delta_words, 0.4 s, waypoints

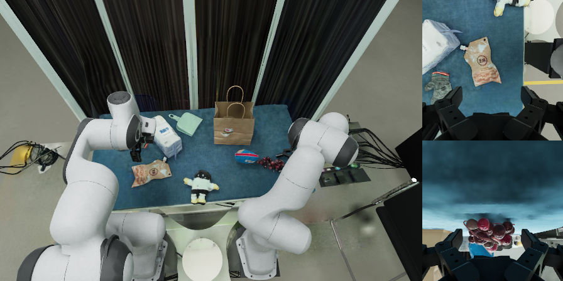R 390 1196 592, -87 50 -2, 2 0 -100, 85. L -276 912 507, -2 100 -2, 2 -2 -100, 85. Camera 1220, 2 85 52, 100 -2 0

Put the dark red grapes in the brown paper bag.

R right 2 down 8 away 5 tipaway 0 close 43
